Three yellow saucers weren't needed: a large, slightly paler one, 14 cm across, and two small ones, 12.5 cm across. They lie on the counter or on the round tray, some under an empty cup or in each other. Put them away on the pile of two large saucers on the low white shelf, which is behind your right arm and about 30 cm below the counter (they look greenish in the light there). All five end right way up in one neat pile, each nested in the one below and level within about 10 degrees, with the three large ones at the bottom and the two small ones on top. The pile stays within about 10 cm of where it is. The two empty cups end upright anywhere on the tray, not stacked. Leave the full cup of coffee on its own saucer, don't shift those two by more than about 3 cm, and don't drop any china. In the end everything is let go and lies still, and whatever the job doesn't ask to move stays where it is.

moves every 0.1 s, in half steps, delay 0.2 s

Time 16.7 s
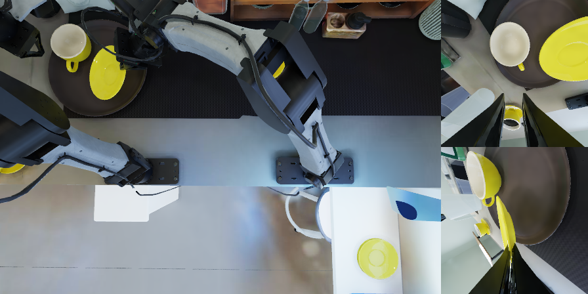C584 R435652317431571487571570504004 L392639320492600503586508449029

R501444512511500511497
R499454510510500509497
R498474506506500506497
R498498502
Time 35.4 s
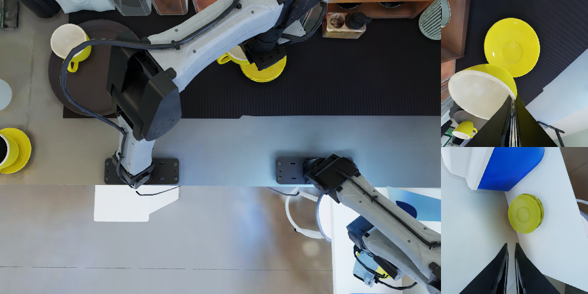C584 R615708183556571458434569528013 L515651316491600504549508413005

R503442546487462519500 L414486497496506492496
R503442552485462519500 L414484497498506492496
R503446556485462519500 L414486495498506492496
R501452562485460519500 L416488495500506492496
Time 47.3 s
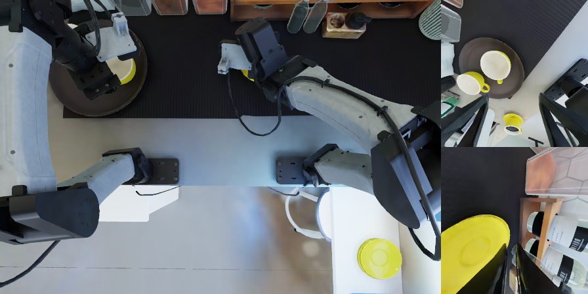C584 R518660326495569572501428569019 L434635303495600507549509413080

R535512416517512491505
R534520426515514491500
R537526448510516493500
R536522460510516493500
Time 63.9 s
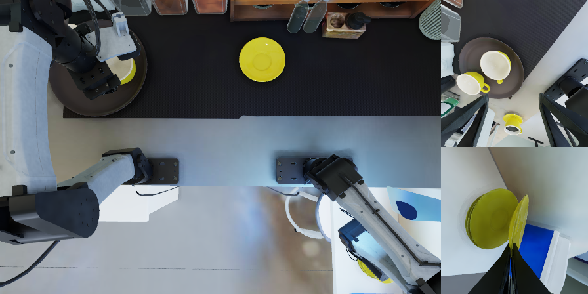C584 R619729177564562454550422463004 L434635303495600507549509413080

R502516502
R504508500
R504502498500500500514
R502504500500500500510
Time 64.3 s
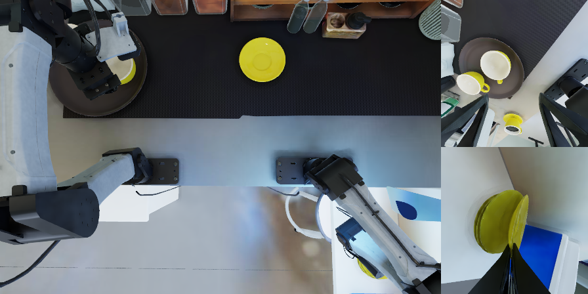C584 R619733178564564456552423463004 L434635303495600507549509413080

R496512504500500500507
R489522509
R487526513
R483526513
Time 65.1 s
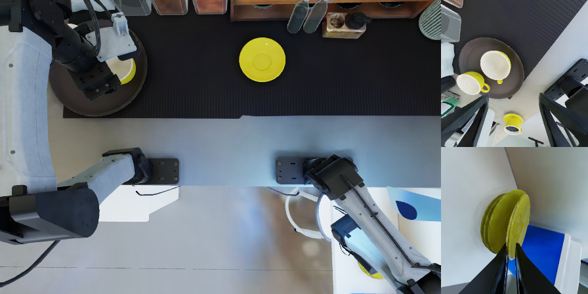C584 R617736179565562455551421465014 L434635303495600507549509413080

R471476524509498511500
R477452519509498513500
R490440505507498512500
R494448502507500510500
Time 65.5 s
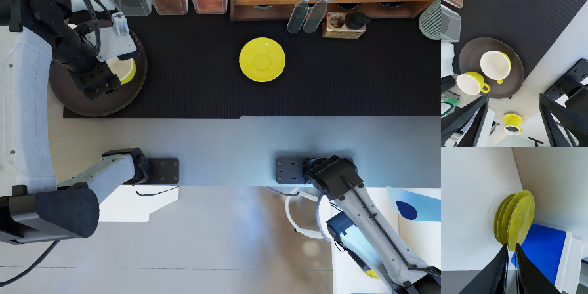C584 R612734183563565457553424463014 L434635303495600507549509413080

R489484509511500513500
R483512521515502513500
R483522521515502513500
R485518517513502511500
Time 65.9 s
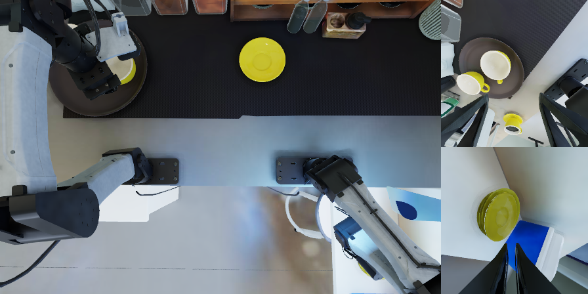C584 R613724181563564456553423465014 L434635303495600507549509413080

R487516515511502511500
R487514513510502509500
R489510509508502508500
R492506504504502506500
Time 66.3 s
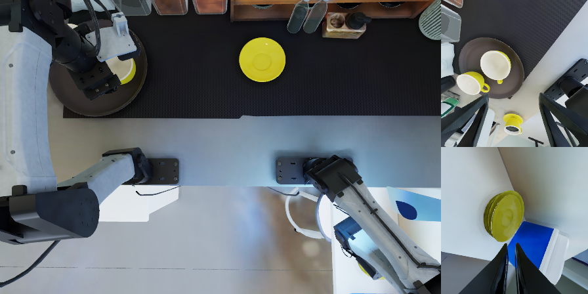C584 R612725183562567458555425462014 L434635303495600507549509413080

R496504502
hold
hold
hold
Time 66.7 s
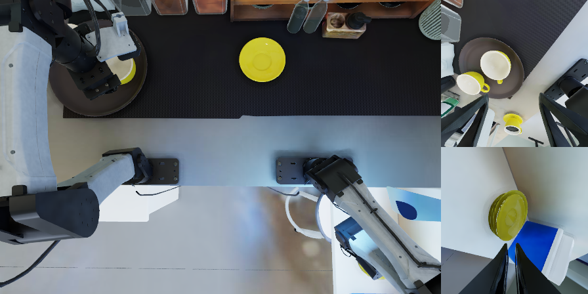C584 R611726183559569459556428460014 L434635303495600507549509413080

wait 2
R502504504504502504500
R502506506509504511500
R503514512517508521495
R503516514521510525495
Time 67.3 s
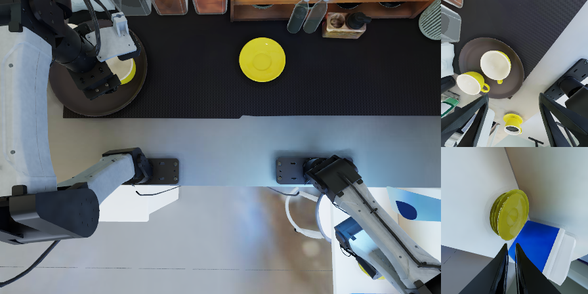C584 R611726184558571459558429459014 L434635303495600507549509413080

R499520516521510521500
R491524518523514523500
R487528521525514523500
R491524522525514525500
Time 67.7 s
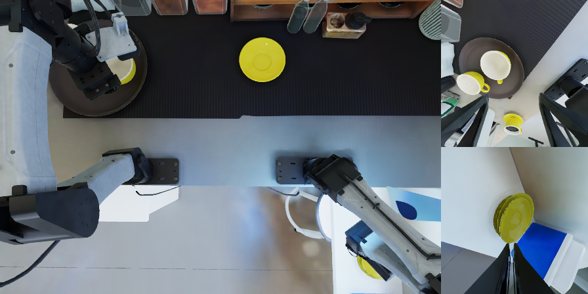C584 R612727185550578463564438454008 L434635303495600507549509413080

R493518514519512519500
R491516514517512519492
R489518517519512519492
R493514514515510515500
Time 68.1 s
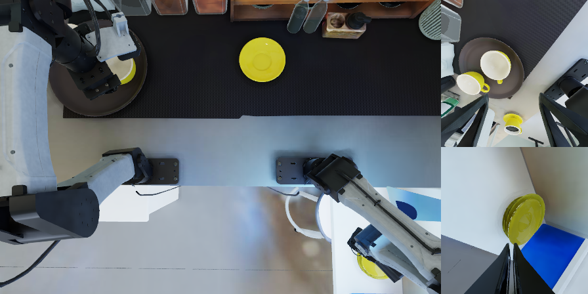C584 R612729187541585468567448447008 L434635303495600507549509413080

R498506508510508509500
R498504506506506504500
R498502504504504502500
hold
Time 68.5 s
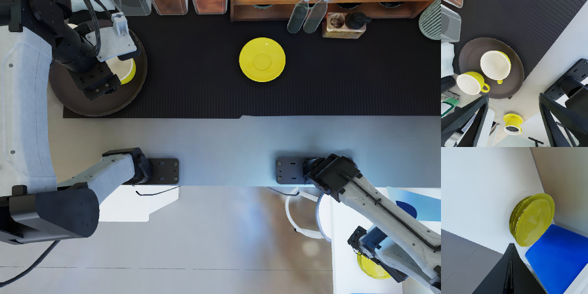C584 R611731189533590472569457442000 L434635303495600507549509413080

hold
R504498500
R506496498
R504496496
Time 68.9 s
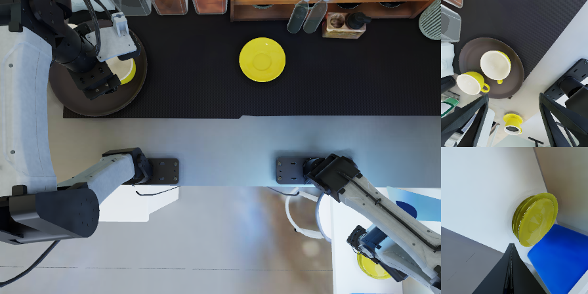C584 R610731189531591473569459441000 L434635303495600507549509413080

R504498496
hold
hold
hold
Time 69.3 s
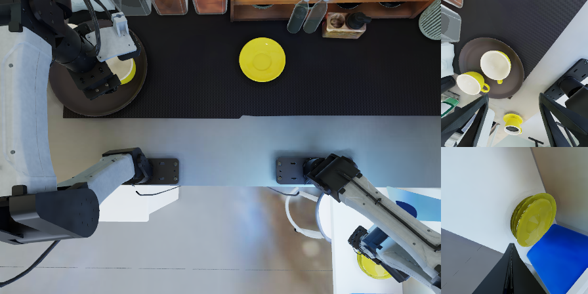C584 R611731189532591473568458440000 L434635303495600507549509413080

hold
R502508502
R506516500
R510528501
R510542505
R499550512
R491548514
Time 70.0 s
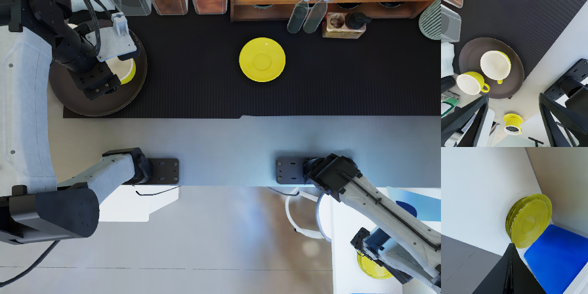C584 R613730187533590471568456441000 L434635303495600507549509413080

R492532508
R496522504
R500518500
R500520498
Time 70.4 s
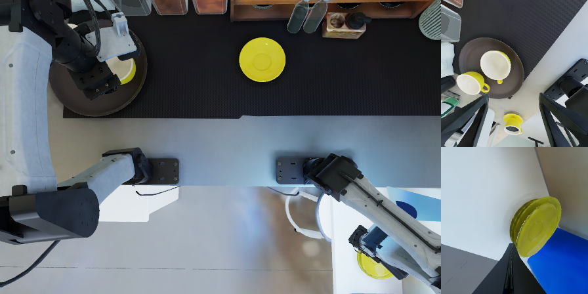C584 R614736188532591473569458441000 L434635303495600507549509413080

R502522500
R500524502
R498524506506500504500
R496526508506500504500
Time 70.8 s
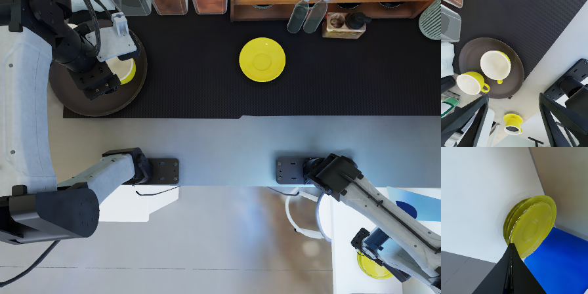C584 R616736186534590471568456441000 L434635303495600507549509413080

R494528508506500504500
R493528510506500504500
R489528513508500506500
R487524515508500506500
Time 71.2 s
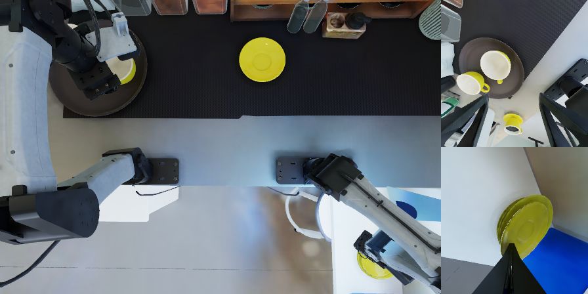C584 R618736184534589470567454442000 L434635303495600507549509413080

R483518521506500504500
R476514527506500504500
R476498529506500504500
R479480523
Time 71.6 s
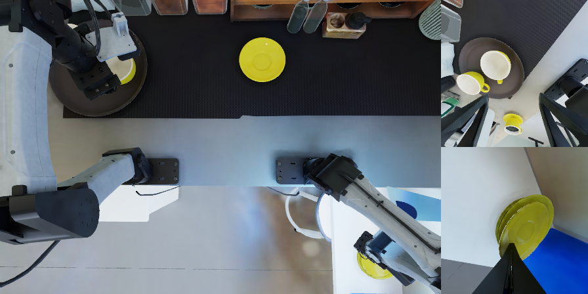C584 R619736183534589471568455442000 L434635303495600507549509413080

R481460519
R485450515
R491456510
R492468508
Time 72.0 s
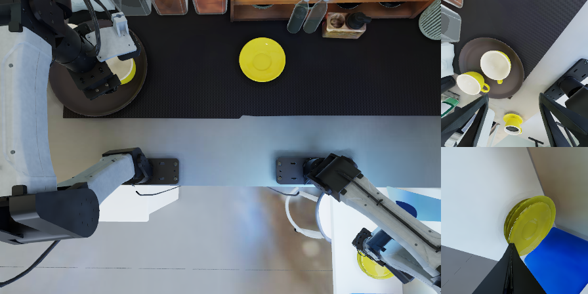C584 R616733186532590472568457441000 L434635303495600507549509413080

R489488511
R487500513
R489504511
R492504508
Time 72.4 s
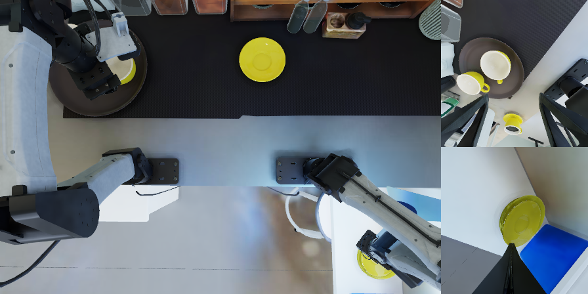C584 R616727186533590472568456441000 L434635303495600507549509413080

R492504508
R494502506
R496502504
hold
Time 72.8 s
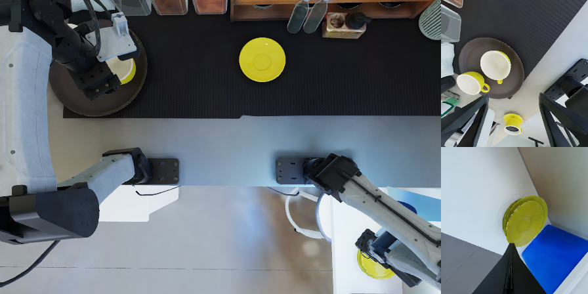C584 R615727187532591473568458441000 L434635303495600507549509413080

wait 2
R500508500
R498516502
R494534504
R490550507
R487560509
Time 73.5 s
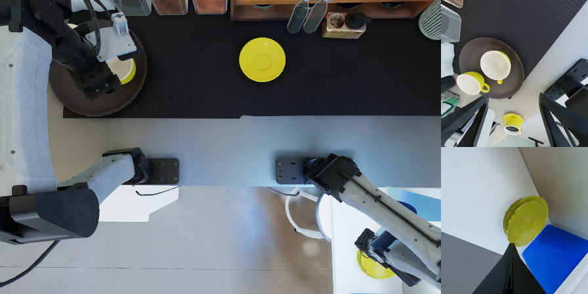C584 R615727188532591472568458441000 L434635303495600507549509413080

R492554504
R500538494
R504530492
R504522496
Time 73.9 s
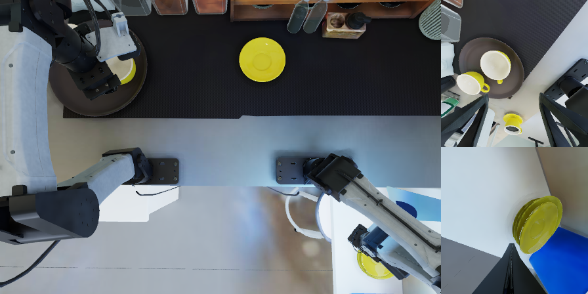C584 R613735189531591474569460440000 L434635303495600507549509413080

R500518500
R502516500
R502516500
R504516498
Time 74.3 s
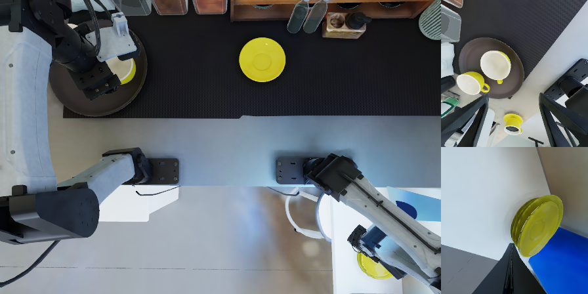C584 R613736188532591472568458440000 L434635303495600507549509413080

R504518498
R504520500
R504522502
R502522506506498504500
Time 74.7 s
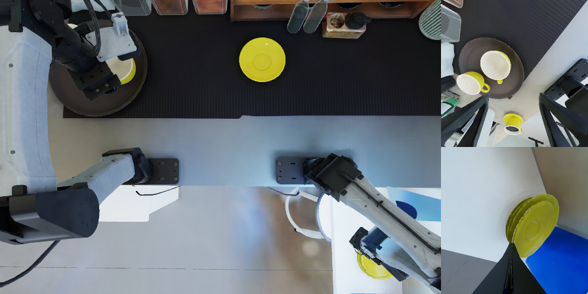C584 R615736186533590471567456441000 L434635303495600507549509413080

R500524504506498504500
R498522504
R498522506
R493522512504498504500
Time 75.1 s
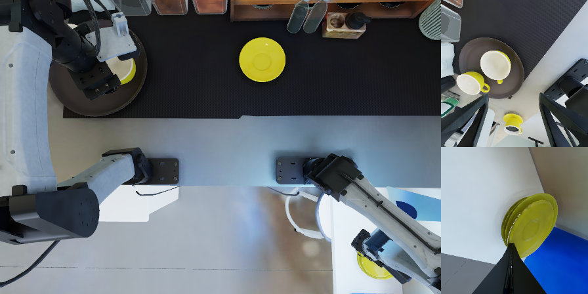C584 R617736184533590471567456441000 L434635303495600507549509413080

R491522514504498504500
R491522514504498504500
R491522514
R491520512
R491518514
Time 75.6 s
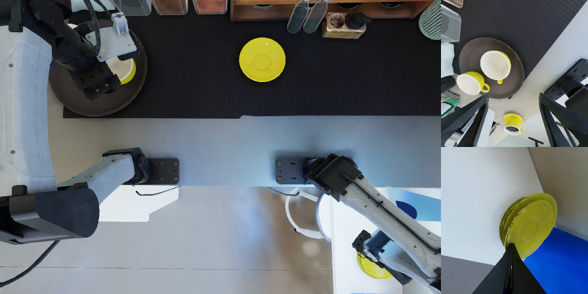C584 R617737184533590471567456441000 L434635303495600507549509413080

R491514514504500504500
R493510510
R496506508
R498504506
